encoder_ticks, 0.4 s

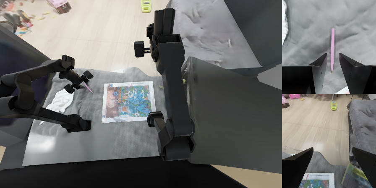R joints 0 70 74 -43 0 -1, 355 -228 296, 78 0 -63, 2 -100 1, 86. L joints 6 101 60 -51 0 -36, 285 257 30, -2 -1 -100, 67 -74 -1, 25. Camera -2 -145 645, 31 -2 -95, -6 -100 0
2051,2844,2887,1559,2048,2038,86,2115,3193,2730,1470,2052,1634,25

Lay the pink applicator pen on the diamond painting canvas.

2051,2844,2887,1559,2048,2038,86,2117,3202,2722,1488,2052,1636,21
